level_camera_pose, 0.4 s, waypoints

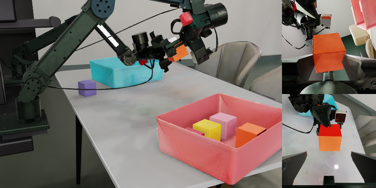R 140 152 1020, -9 51 86, 85 -41 33, 96. L 119 192 1115, 62 -18 -77, 39 92 10, 52. Camera 415, 0 31 95, 100 0 0
R535538505491551586585459533096 L530548529562482423539592510052

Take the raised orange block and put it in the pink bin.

R535538506491550586585459533097 L530547528561481423540591509011
